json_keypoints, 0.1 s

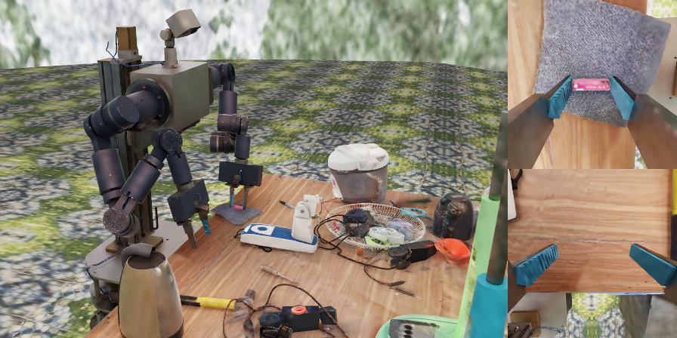R 307 -436 99, 28 -2 -96, 1 -100 2, 92. L 264 -25 25, 1 -28 -96, -100 5 -3, 46. Camera 950 -1740 846, -32 88 -34, 94 34 0
{"right": {"points": [273.3, -433.3, 213.9, 306.1, -379.7, 97.4, 307.4, -491.3, 100.0]}, "left": {"points": [262.5, 8.1, 140.5, 231.2, -23.5, 24.3, 296.9, -26.6, 26.0]}}

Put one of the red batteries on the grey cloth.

{"right": {"points": [273.2, -433.2, 213.8, 306.3, -379.7, 97.4, 307.4, -491.3, 100.0]}, "left": {"points": [262.5, 8.7, 137.6, 254.0, -23.8, 22.0, 274.0, -24.7, 22.5]}}
